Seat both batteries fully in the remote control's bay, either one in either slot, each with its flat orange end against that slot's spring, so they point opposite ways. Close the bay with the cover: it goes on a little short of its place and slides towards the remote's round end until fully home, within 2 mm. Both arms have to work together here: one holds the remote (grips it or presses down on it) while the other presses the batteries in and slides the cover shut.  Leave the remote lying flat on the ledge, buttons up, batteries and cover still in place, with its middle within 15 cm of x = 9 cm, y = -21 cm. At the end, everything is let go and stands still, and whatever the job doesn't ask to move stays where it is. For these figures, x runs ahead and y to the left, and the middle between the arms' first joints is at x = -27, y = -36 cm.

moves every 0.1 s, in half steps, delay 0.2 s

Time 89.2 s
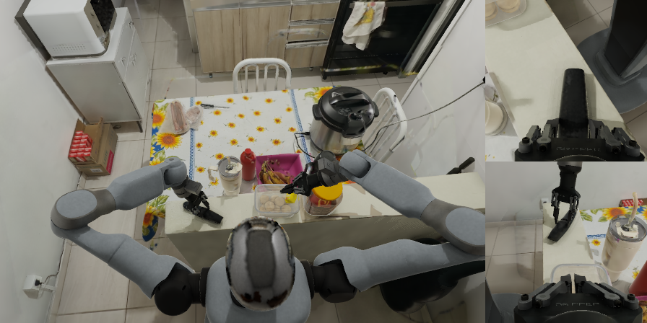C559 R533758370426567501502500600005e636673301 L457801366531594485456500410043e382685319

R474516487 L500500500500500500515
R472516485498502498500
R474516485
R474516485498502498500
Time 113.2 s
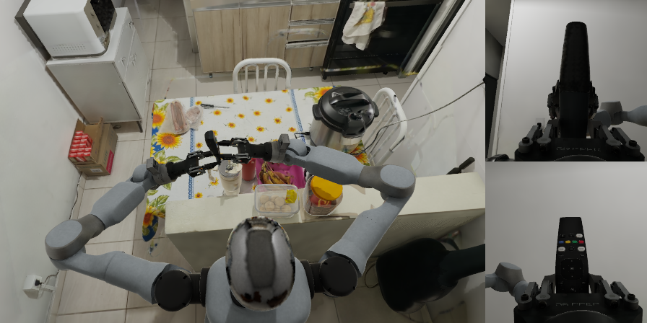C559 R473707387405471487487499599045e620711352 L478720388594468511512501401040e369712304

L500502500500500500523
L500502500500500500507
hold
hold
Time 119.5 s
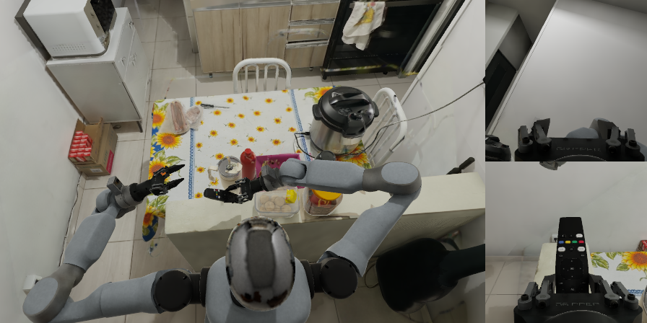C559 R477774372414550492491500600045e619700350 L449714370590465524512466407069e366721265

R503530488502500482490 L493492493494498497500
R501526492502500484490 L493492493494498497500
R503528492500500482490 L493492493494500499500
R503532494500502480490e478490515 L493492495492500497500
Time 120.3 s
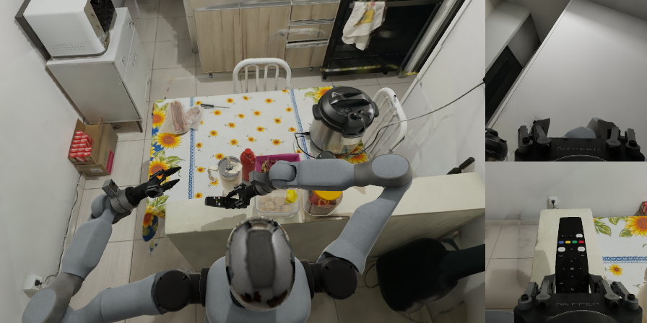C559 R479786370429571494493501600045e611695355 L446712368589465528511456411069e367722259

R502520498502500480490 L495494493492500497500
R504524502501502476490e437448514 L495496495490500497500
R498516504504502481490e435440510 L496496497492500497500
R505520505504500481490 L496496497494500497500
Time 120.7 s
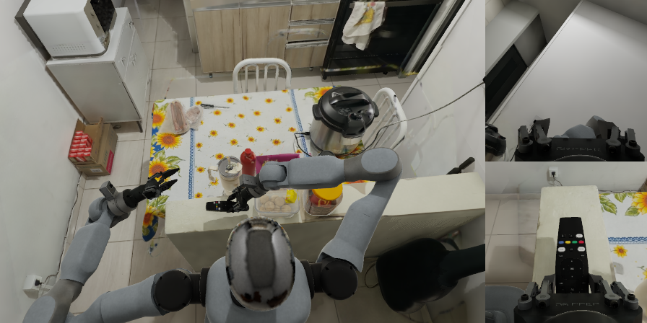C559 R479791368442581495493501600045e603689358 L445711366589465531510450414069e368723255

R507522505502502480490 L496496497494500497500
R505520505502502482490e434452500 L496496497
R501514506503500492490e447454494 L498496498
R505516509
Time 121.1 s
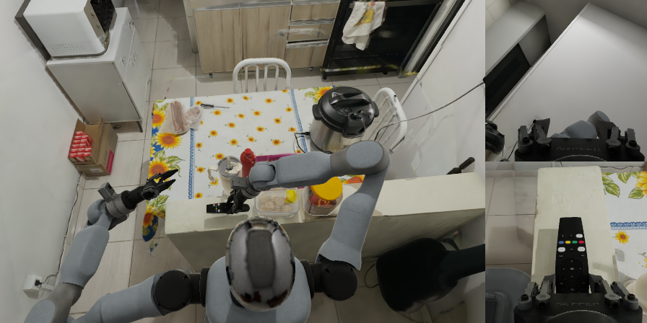C559 R479794367454589496494501600045e591680360 L444710366588465533509445417069e369724253

R507518507
R504512503e484488498
R505512505e479484496
R505512507
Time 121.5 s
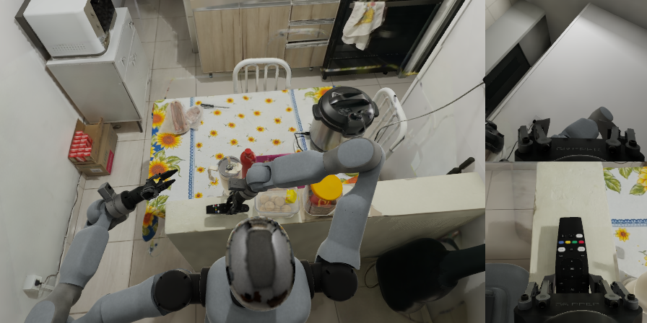C559 R479797367455589497493500600045e585676360 L444710365588465533509445417069e369724253

R505514505
R502510504
R504512503 Le503510494
R502512504 Le503510494
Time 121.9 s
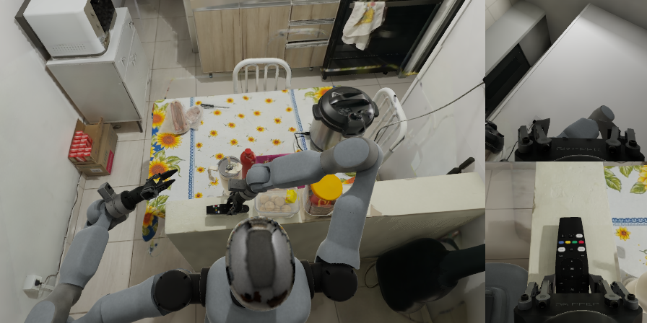C559 R479798368455589497493500600045e583674360 L444710365588465533509445417069e369724253

R504514503
R503510506
R505512505
R503512506
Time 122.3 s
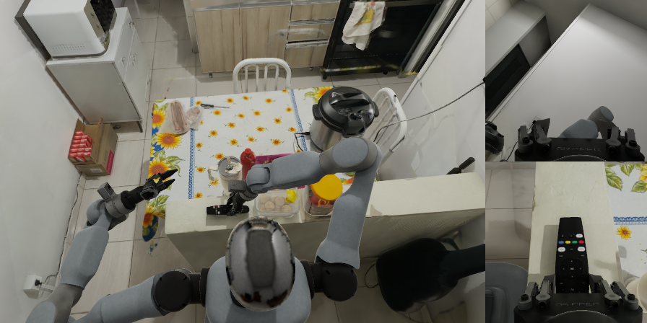C559 R479799368455589497493500600045e582675360 L443710366588465533509445417069e369725252

R504512503e490500503
R502512504
R505512505
R503510506
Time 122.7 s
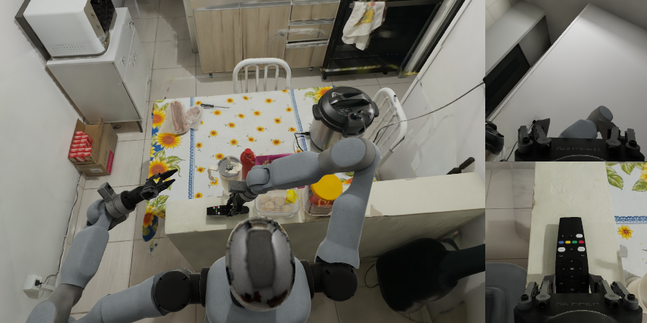C559 R479801368455589497493500600045e581676361 L444710365588465533509445417069e369725253

R503508506
R502504504
R504504503
R504504503
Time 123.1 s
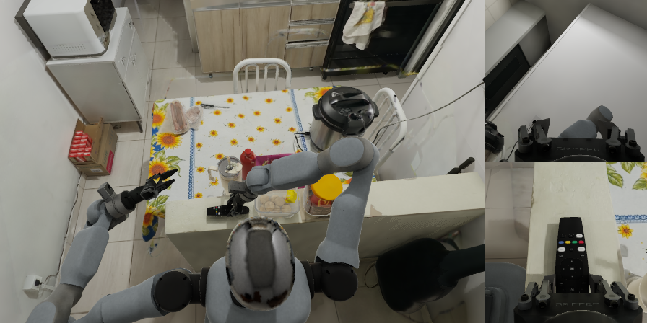C559 R479802368455589497493500600045e581676361 L444710365588465533509445417069e369725252

R502504504
hold
hold
hold
hold
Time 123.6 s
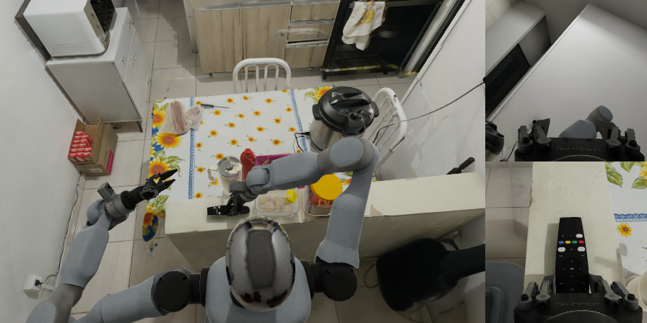C559 R479802368456590497494500600045e581676361 L444710365588465533509445417069e369725252

R500500500500500500525
R500500500500500500525
R500500500500500500519
R500500500500500500506
hold
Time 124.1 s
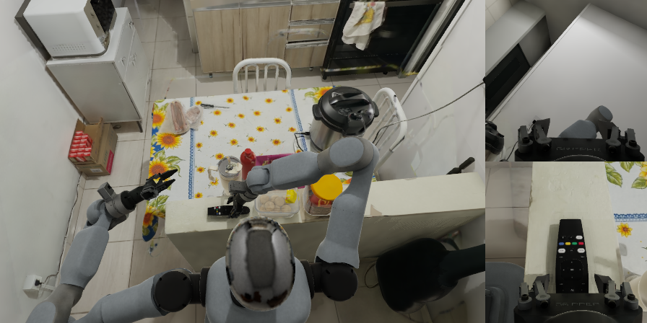C559 R479802368456590497494500600066e581676361 L444710365588465533509445417069e369725252

hold
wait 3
R516468500
R532438502
R539420503
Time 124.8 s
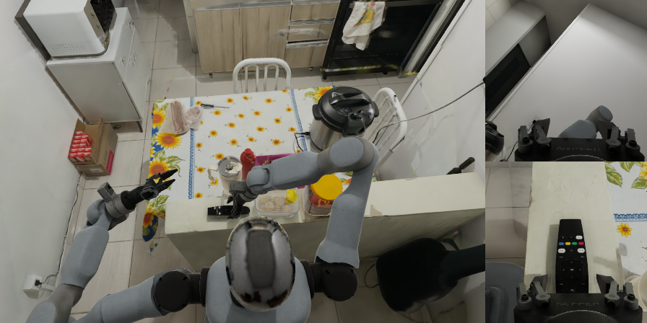C559 R480801368456590497494500600069e583674359 L444710365588465533509445417069e369725252

R536420502
R520450500
R504482500e498480484
R501500494e489488495
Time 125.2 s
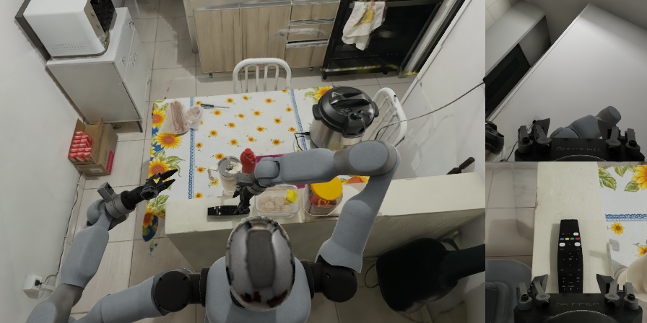C559 R487787370455589498494499600069e590667352 L444710365588465533509445417069e369725252

R503502496
R503500494
R501500494
hold
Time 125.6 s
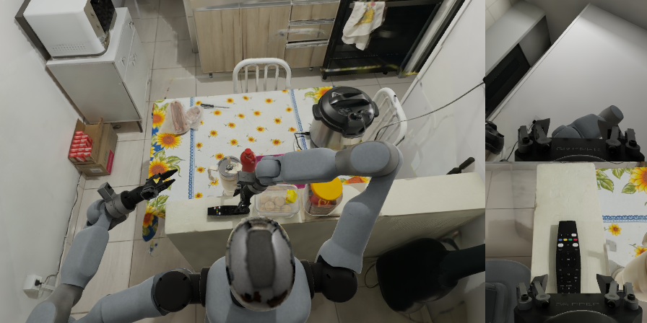C559 R487787369455589498494499600069e590665351 L444710365588465533509445417069e369725252

hold
hold
hold
hold
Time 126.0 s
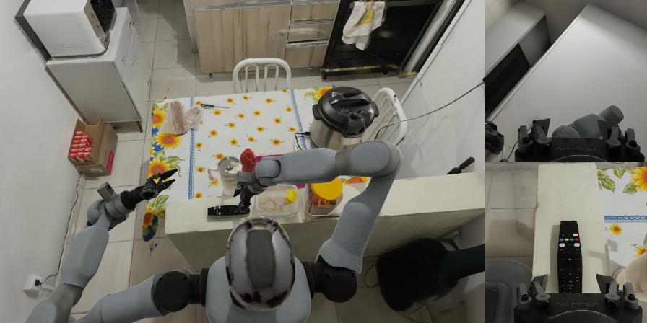C559 R487787369455589498494500600069e590665351 L444710365588465533509445417069e369725252

hold
hold
hold
hold
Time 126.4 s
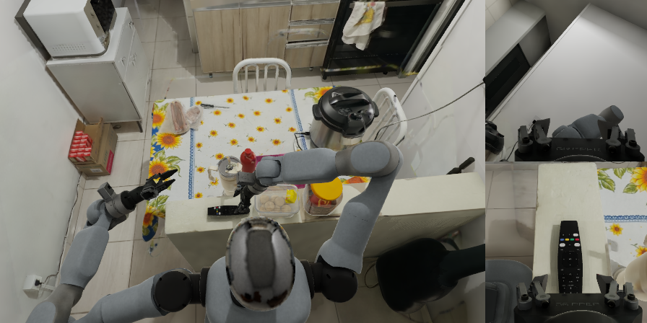C559 R487787369455590498494500600069e590665350 L444710365588465533509445417069e369725252

hold
hold
hold
hold
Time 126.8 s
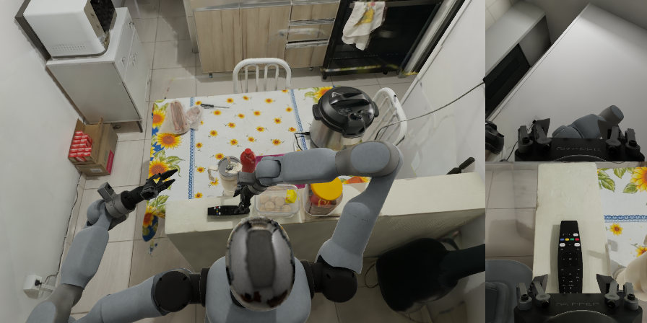C559 R487787369456590498494500600069e590665350 L444710365588465533509445417069e369725252

done
